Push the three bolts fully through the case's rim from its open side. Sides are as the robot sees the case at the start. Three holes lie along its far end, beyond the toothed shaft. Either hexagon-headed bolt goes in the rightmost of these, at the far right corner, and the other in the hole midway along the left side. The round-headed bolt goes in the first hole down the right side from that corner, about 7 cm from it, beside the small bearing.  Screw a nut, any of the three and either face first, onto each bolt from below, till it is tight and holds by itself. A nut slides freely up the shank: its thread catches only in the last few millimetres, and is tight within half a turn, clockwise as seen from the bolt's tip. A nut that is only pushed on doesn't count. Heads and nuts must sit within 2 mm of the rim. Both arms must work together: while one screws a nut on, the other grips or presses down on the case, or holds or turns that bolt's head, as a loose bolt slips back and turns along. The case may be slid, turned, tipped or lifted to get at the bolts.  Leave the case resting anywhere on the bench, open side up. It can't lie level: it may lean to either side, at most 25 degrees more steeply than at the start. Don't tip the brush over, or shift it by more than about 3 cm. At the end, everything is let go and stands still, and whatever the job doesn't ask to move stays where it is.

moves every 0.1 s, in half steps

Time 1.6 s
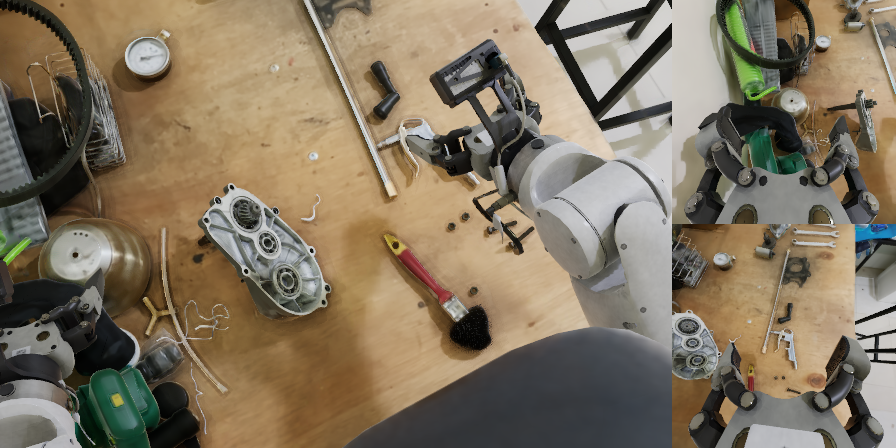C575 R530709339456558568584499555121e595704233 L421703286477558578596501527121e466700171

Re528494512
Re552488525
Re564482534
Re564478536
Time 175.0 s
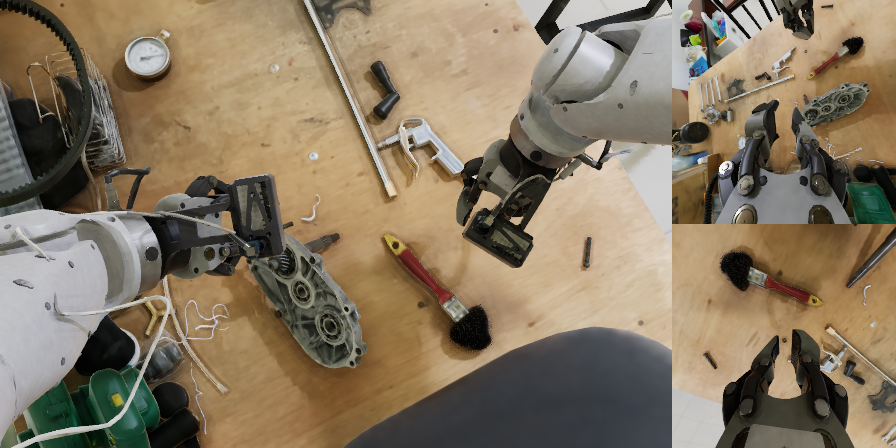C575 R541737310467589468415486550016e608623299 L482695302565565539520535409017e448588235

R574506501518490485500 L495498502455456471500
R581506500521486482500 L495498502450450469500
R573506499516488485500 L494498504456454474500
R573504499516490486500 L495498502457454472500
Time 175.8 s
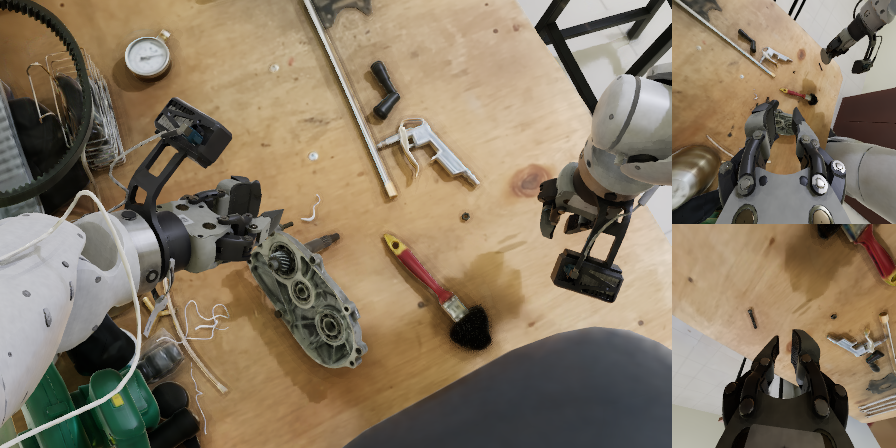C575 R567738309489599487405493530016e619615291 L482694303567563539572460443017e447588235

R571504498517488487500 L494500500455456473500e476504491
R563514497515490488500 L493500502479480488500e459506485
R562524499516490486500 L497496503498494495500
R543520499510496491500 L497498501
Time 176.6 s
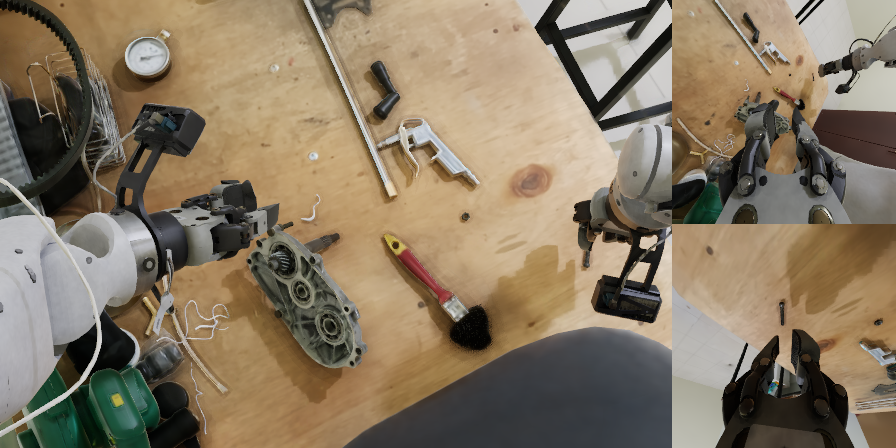C575 R581746308499600499402500520016e621616290 L482694303567563540574442466017e439590232

R510520502
R509520505
R509522503 Le476508489
R509520503 Le474510489
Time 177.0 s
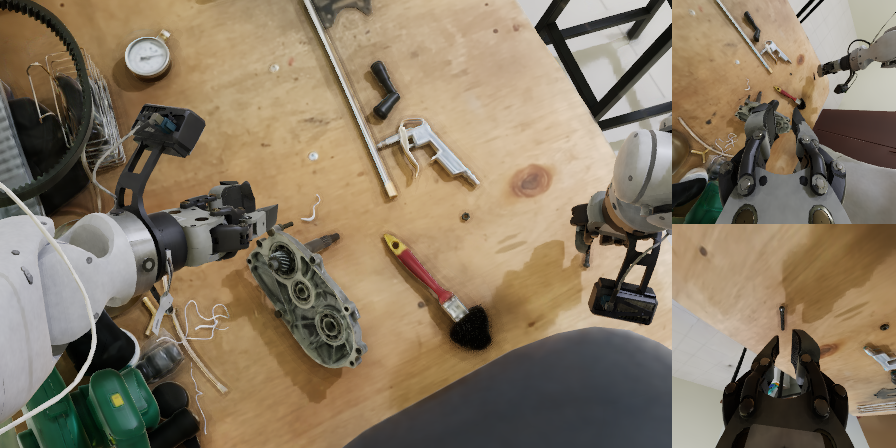C575 R581749308499600499402500520016e620618291 L481694303566563540575443467017e437591231

R509518503
R509518503
R509518505
R509514503
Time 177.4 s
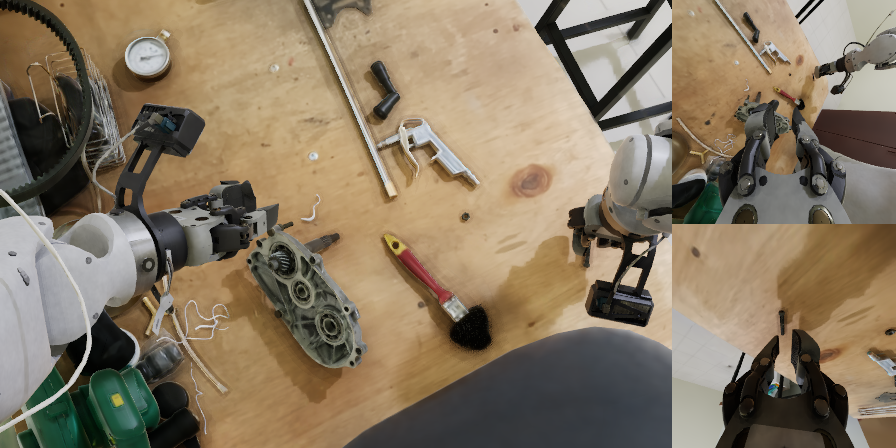C575 R581752308499600499402500520016e619620292 L481694303567563540575442467017e436591231

R509508503
R509504505 Le487506495
R509504505 Le489506496
R509504505
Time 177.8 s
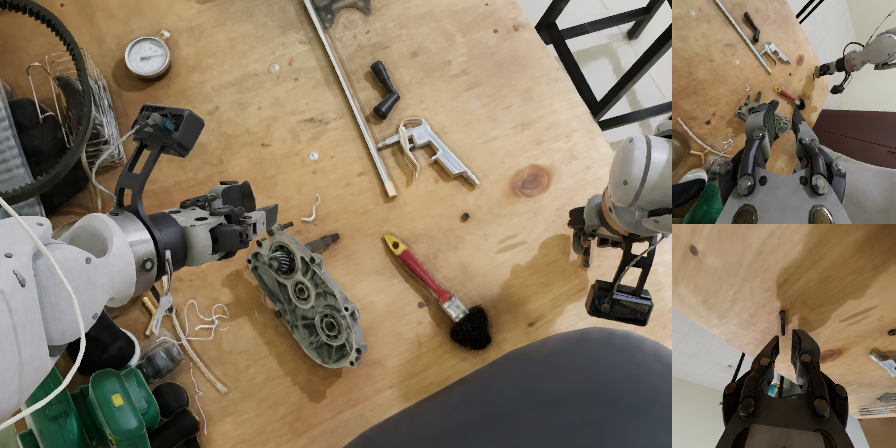C575 R582752308500600499402500520016e619620293 L481694303567563540575442467017e434592230

R508502503
R506502502
R504502501
hold
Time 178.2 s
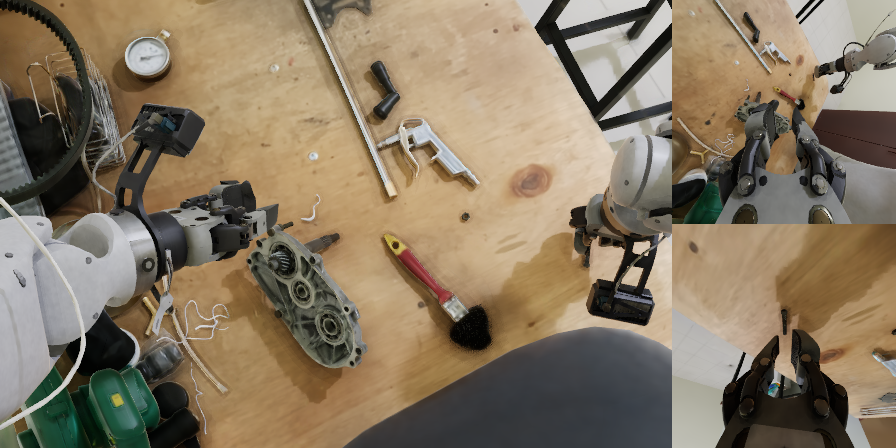C575 R582752308500600500402500521016e619620293 L481694303567563540575442467017e434592230

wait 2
R500506500
R502512501
R500512500
R498512499
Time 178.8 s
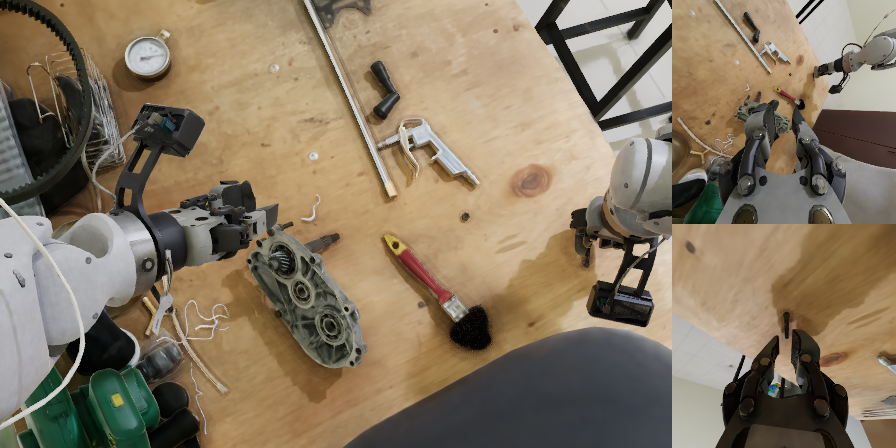C575 R583755308500600500402500521016e618622293 L481694303567563540575442467017e434592230

R497514501
R497512501
R497506501500498500484
R496502501500498500484
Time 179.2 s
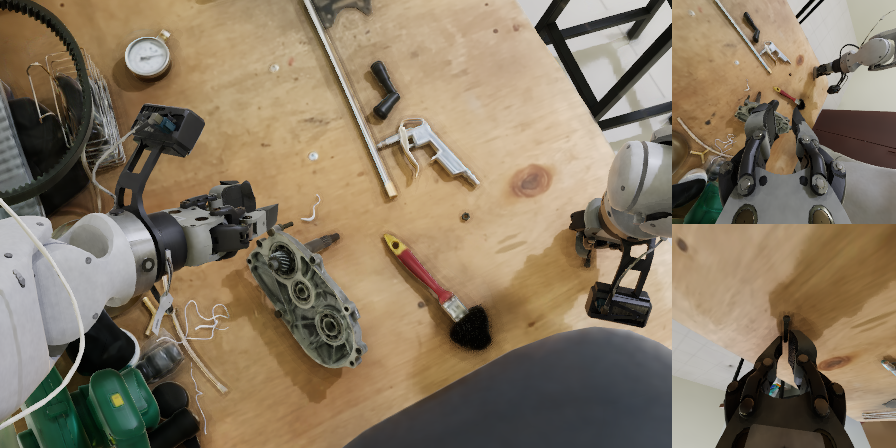C575 R583757308501600500402501520006e617623294 L481694303567563540575442467017e434592230

R496500499500500500493
hold
hold
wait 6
R497470501 L511504500494492494500
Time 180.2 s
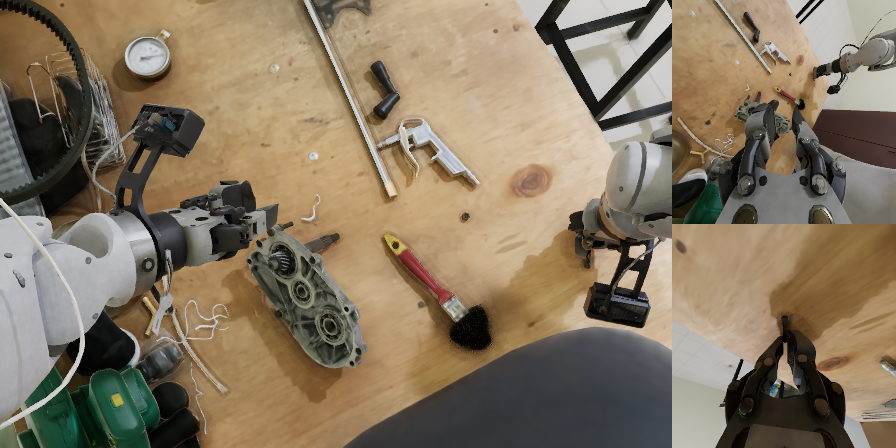C575 R583756308501600500402501520005e618622294 L481694303566563540575442468017e434592230

R497440501 L522506499489482490500
R494438504 L522506497489484490500
R475444504496506505496 L524504498487482489500
R458446499491510507496 L525508501486478486500
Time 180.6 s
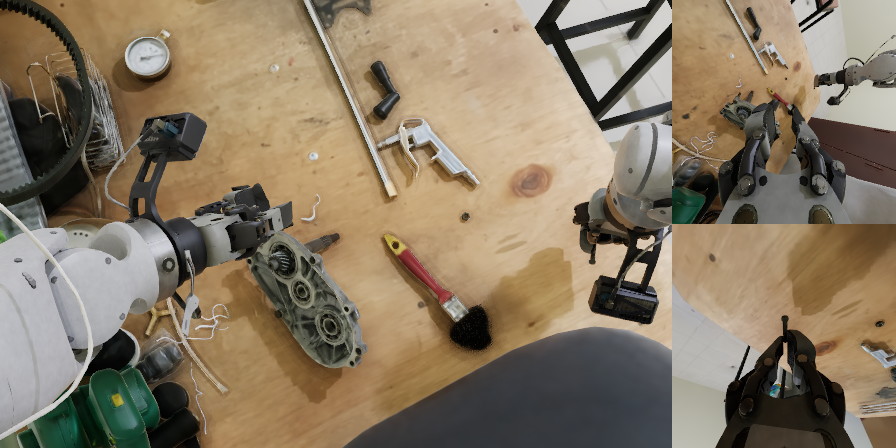C575 R580744307499600496403500523005e621616290 L486696303565562544573434484017e434592231

R464462504494508506496 L522506497491486490500
R454474503492508505496 L518506496491486490500
R439480497487514508496 L522506497489482490500
R436480500488514509496 L523508496489482490500
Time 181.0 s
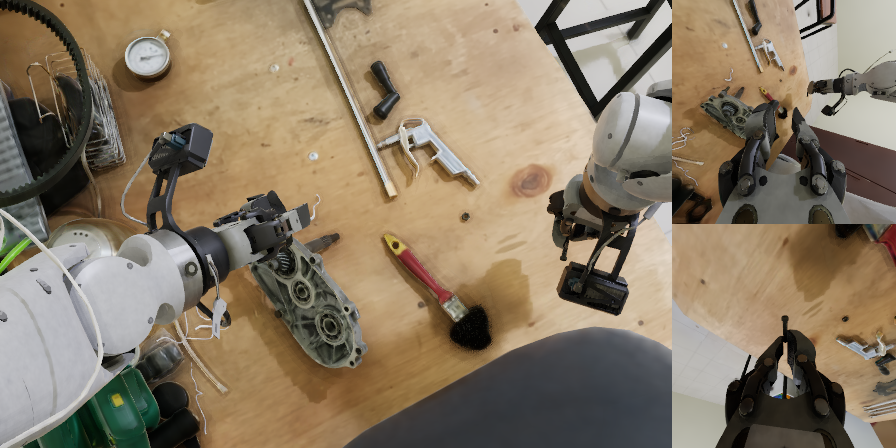C575 R569739306493599488405497532005e618614291 L490697303564560547569428498017e434594231

R439482497487514508496e463490521 L526512488489482490500
R436480496485514507497e456488522 L530518483488480487500
R440482502489512507497 L528518481488482487500
R439482499487512508497 L528520481487482489500
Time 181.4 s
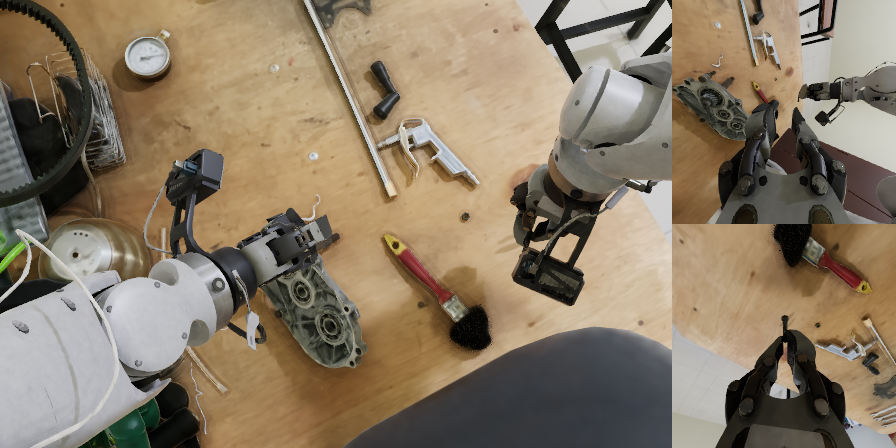C575 R556735305486597479410496542005e612613295 L495701300562559551562423514017e433596232

R436480496485514507497 L531522479487480489500
R439482499487514508497 L532520477488482487500
R437482498487514508497e458490515 L530522475488482487500
R435480498487516508497e452490515 L530524477485478488500
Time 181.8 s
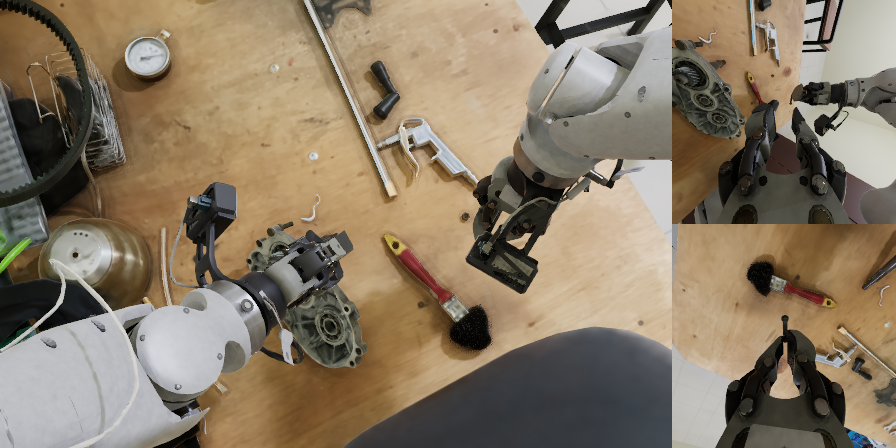C575 R542730303477593470415496553005e605613298 L500705296560559555552420530017e432600234

R441482500489512507497 L530522477487482489500
R439484497487512508497 L531520486491488490500
R437482496487514508497 L526520492492488493500
R441482498487514506497 L523518496493490495500
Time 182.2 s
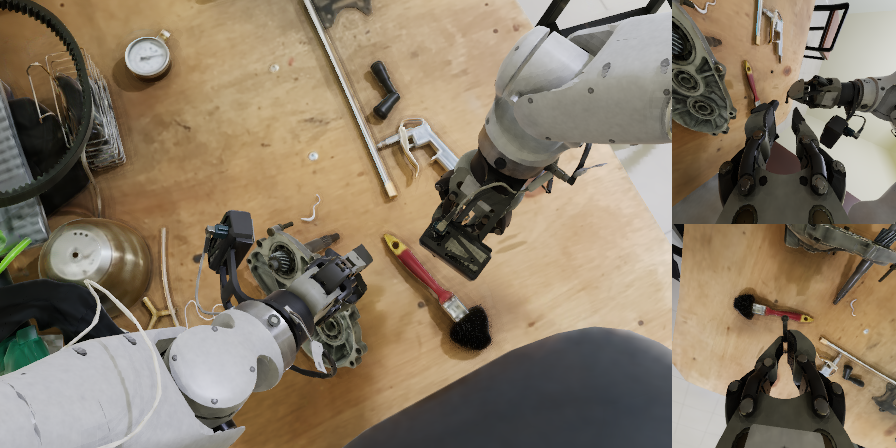C575 R530726302469588464422498562005e599613300 L505709293557559557543419540017e433605237

R466490500492508504497e468492505 L516512497497496497500
R472494501495506502496e471490504 L511510504
R474494501495506502496 L507510509
R471492502497506503496 L507508509
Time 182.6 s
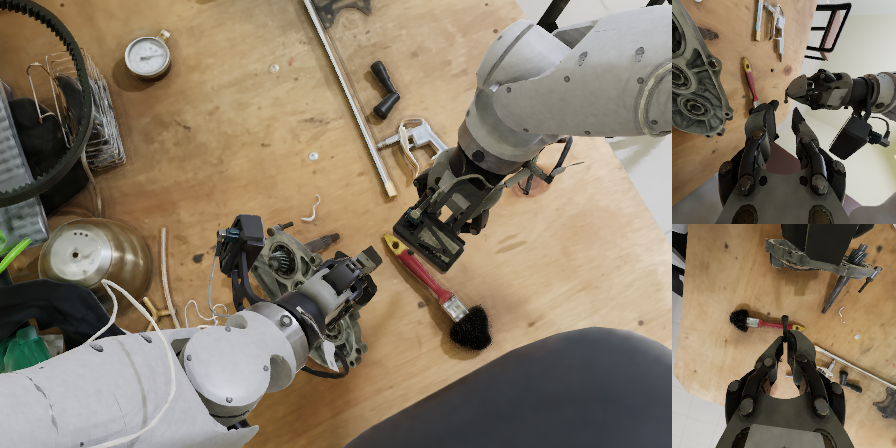C575 R523724302464585461425499566005e594613301 L508711294558559557542419541017e434607238

R477492500495506502496 L507506509
R480494501497504503496 L505506508
R484496503497502503497e478492501 L504506506
R485496501497502503496e477490500 L502506505
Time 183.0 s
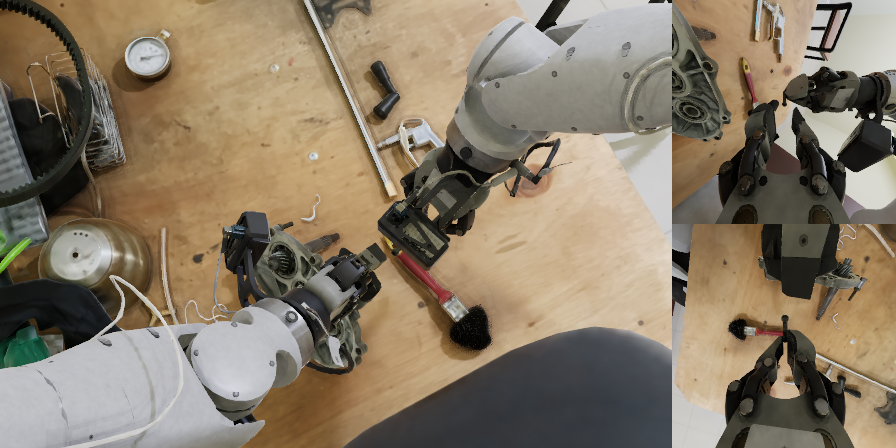C575 R519723301461583459427500568005e592613301 L509712295558559557542419541017e435608239

R488498504500504500496 L502504505
R488496504497504501496 L504504506
R490496503 L504504506
R495498502 L501502504
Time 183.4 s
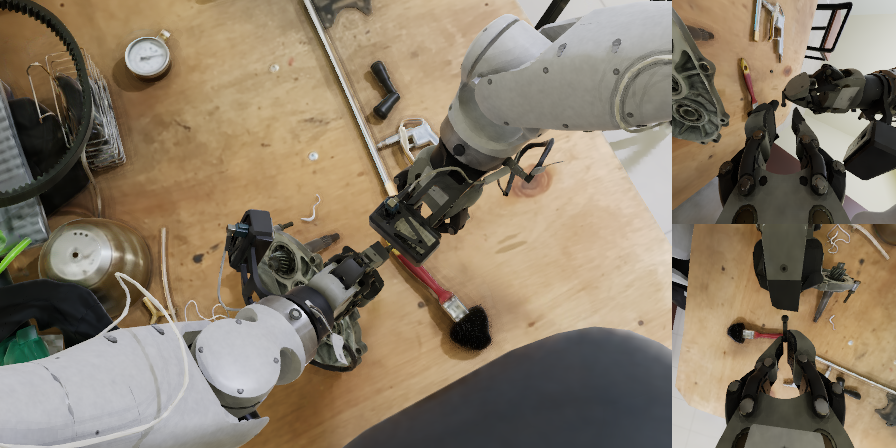C575 R517722301460582458428501570005e589612301 L510713295558559557542419541017e435609240

hold
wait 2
L505506504
L509512505
L511512504
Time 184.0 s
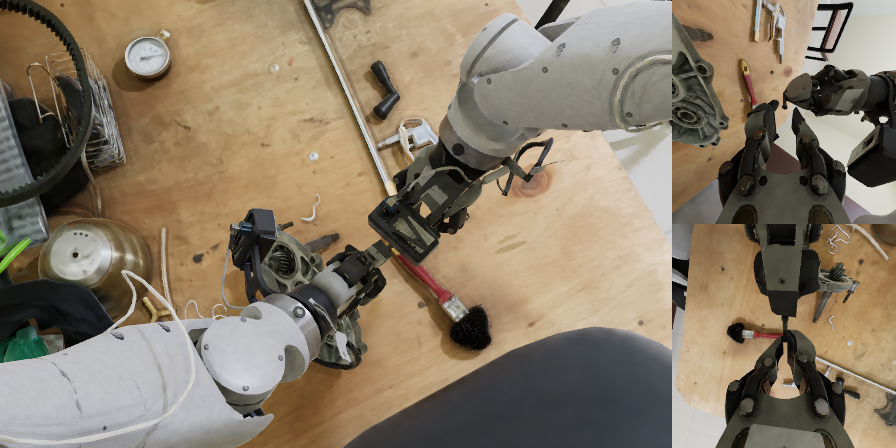C575 R517722301460582459428500570005e589612301 L511714296558559557542419541017e436611241

L511510506
L507506505
L507508505
L506508506
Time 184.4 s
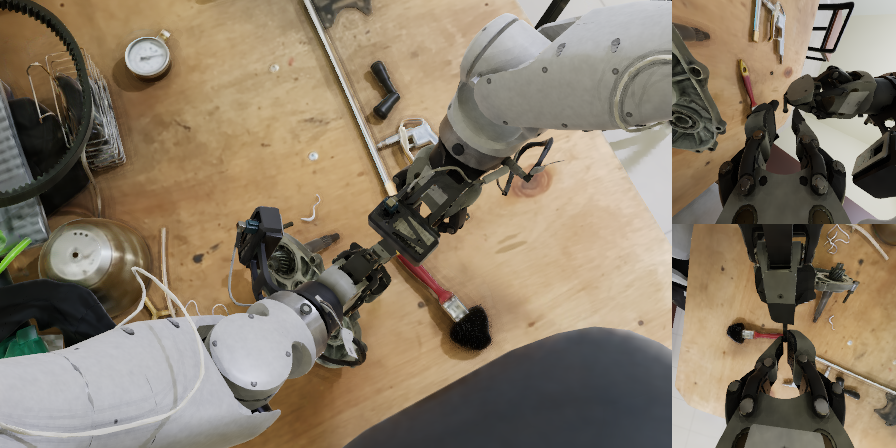C575 R517722301460582459428500570005e589612301 L512716297558559557542419541017e437612242

L506506506
L503504503
hold
hold
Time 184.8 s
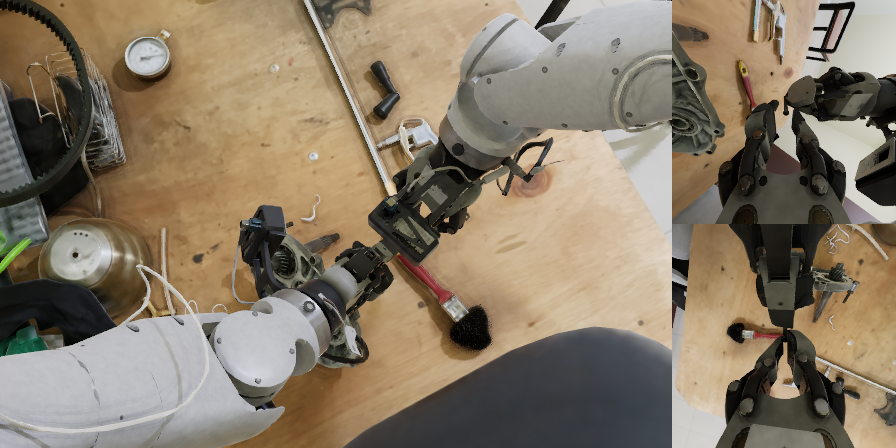C575 R517722301460582459428500570005e589612301 L513716298558559557542419541017e438613243

hold
hold
L500500500500500500484
L500500500500500500484
L500500500500500500493
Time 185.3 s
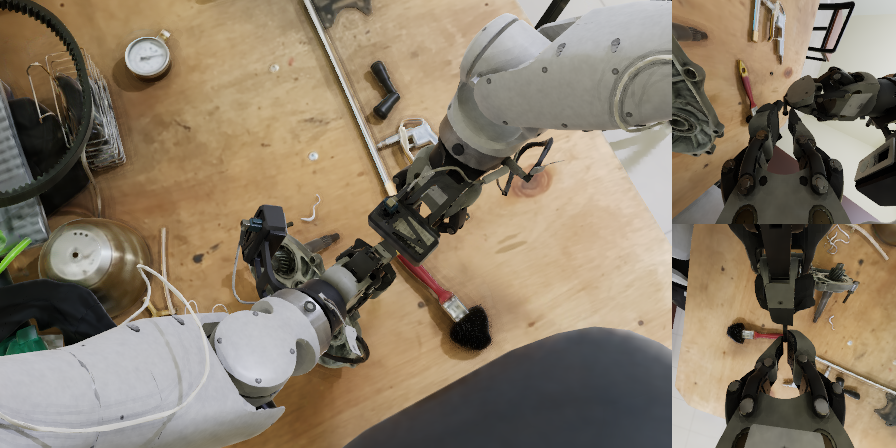C575 R517722301460582459428500570005e589612301 L513716298558559557542419541007e438613243

L500500500500500500494
L500500500500500500494
L500500500500500500494
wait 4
R500500500500502500516
R500500500500502500516
R500500500500500500512
hold
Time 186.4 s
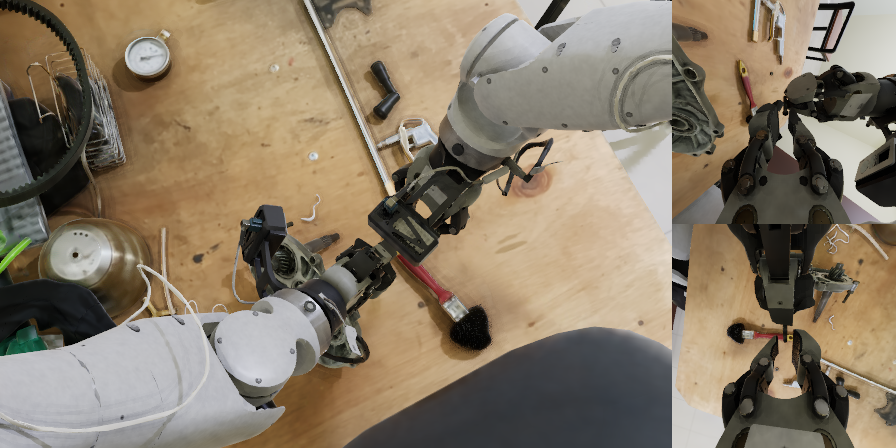C575 R517722301460582459428500570019e590612301 L513716298558559557542419541007e438613243

hold
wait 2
R510482512
R523464523503498499500
R533486533515490493500
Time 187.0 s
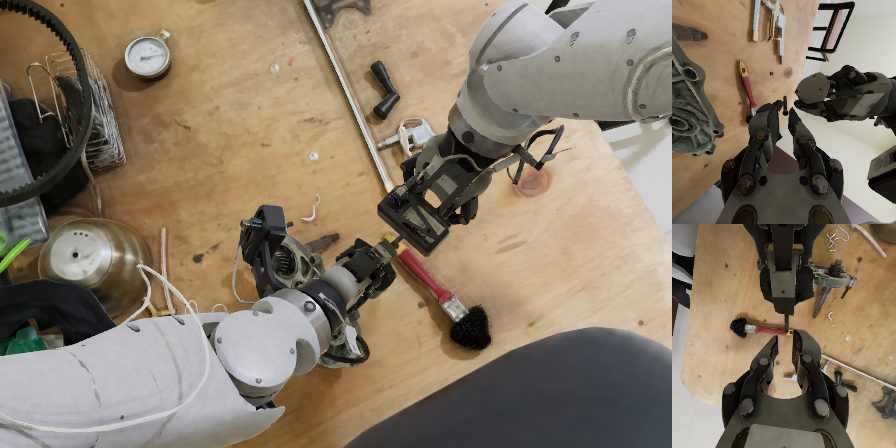C575 R520719304462583460427500568019e591610300 L513716298558559557542419541007e438613243

R538516529524484487500
R541536521525480484500e471482498
R539540521525478484500e465484498
R541542521526476482500
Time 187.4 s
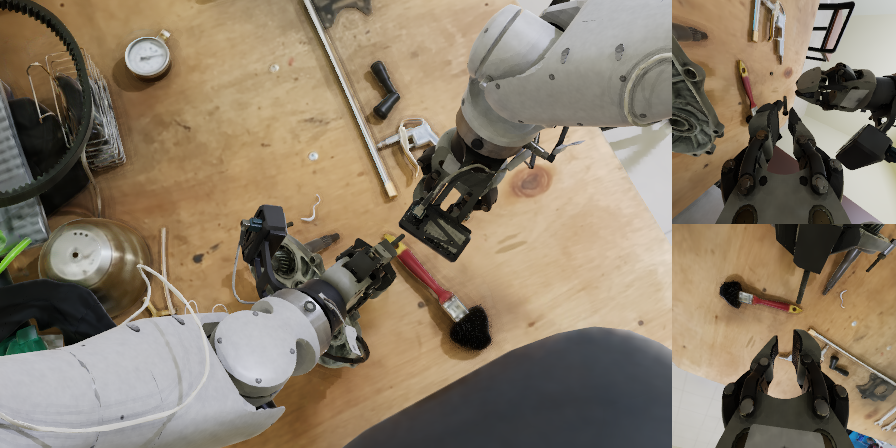C575 R529726310477593472418497557019e587607300 L513716298558559557542419541007e438613243

R541542521528476482500
R542544519528478482500
R543546518526478482500
R539548514523478483500 L499490508502510490494
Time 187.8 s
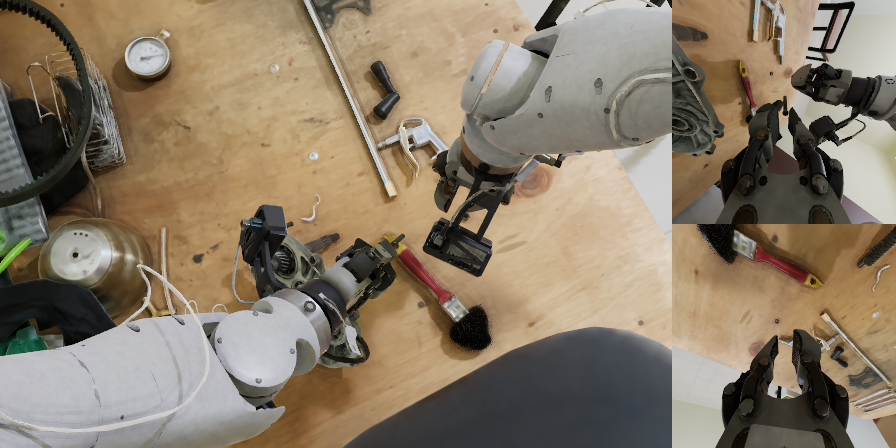C575 R537735316492599490410497542019e582607300 L513716298560558555542418540007e437614242

R536548513521480484500 L500480517506520479494
R525554507513486488500 L487478529508522477494
R518558502509490493500 L489482526508522477494
R511564500506496496500 L490480526508522477494
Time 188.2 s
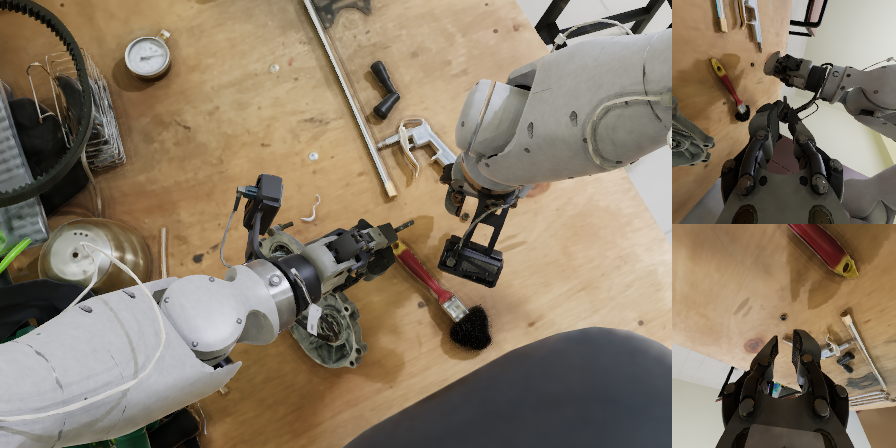C575 R542746318500600500406500534019e577612302 L513711301578543546533410529007e432619241

R506568496 L493482525508522477494
R499542496 L494488521507512486494
R497516497 L493488519505512485494
R496500501 L498480516506520479494
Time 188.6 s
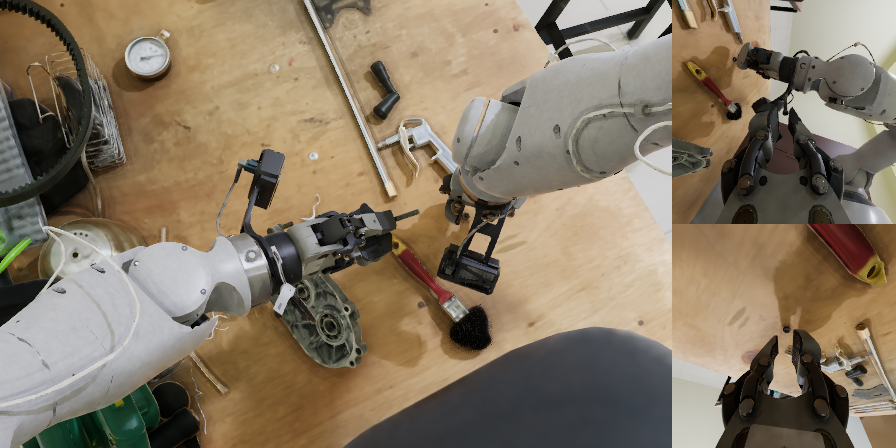C575 R543753318501600500406501534019e575618303 L513708304589530535524405521007e431627240

L492478529508520477494
R496500499 L494478528509522476494
R496500499 L497480526508520477494
L498486523507516481494
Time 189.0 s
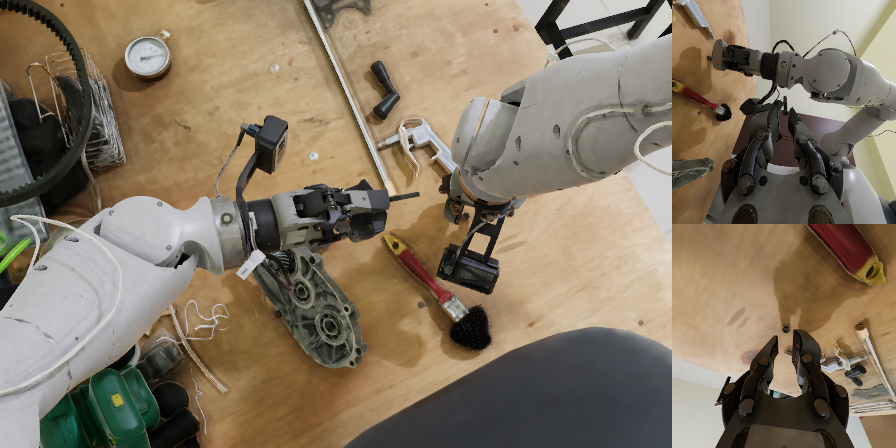C575 R543753318500600500406500534019e575618303 L512703309597513521511401513007e433639241

L499488519505514485494
L500494513503506491494
L500492511503504492494
L499490508503510491494
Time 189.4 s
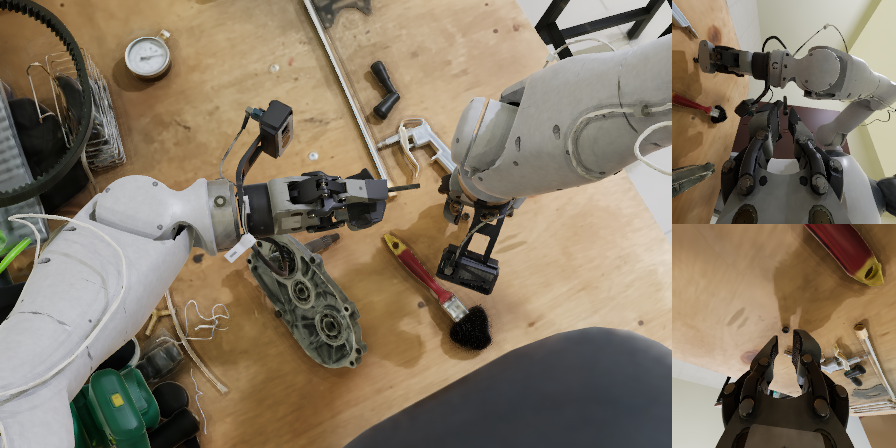C575 R543753318500600500406500534019e575618303 L512701311599506514504401510007e437648241

L500488513504510489494
L499490515504510489494
L500492511503508491494
L501498509
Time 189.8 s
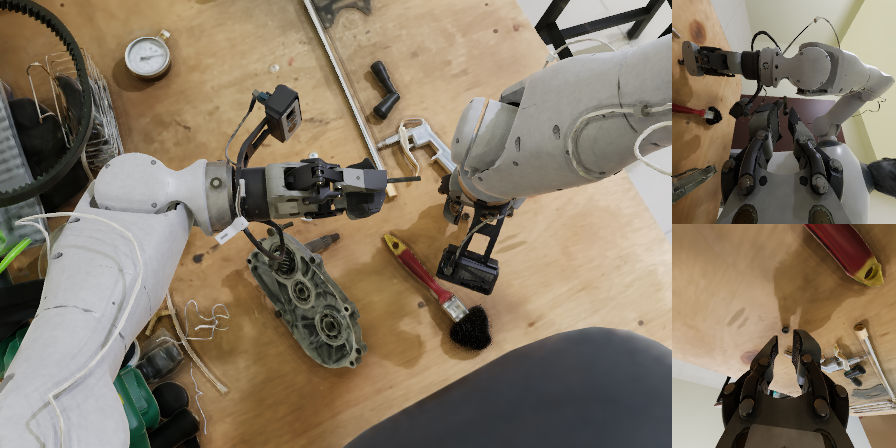C575 R543753318500600500406500534019e575618303 L512700313600499508498400508007e445655243

hold
hold
hold
hold
R500506500
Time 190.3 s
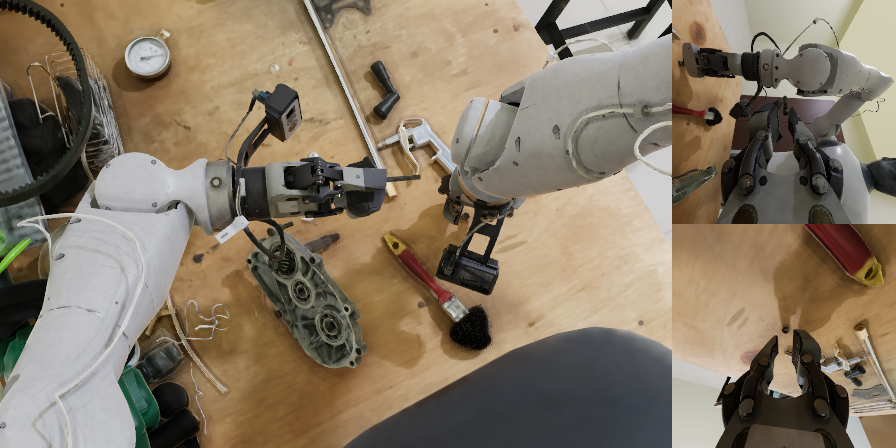C575 R543753318500600500406500534019e575618303 L512700313600498508498400508007e445656243

R499512502
R501512503
R499512504
R499514504
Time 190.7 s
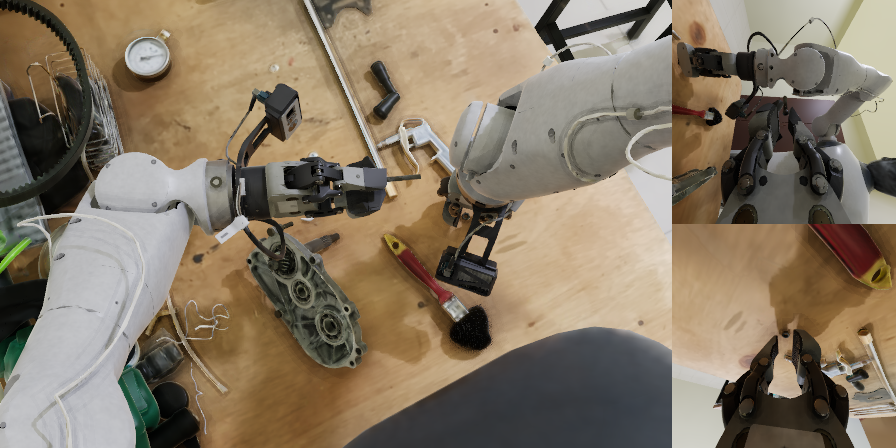C575 R542755318500600500406500534019e574620303 L512700313600498508498400508007e446656243

R499514504
R499508502500500500481
R500502500500500500481
R499500502500500500490
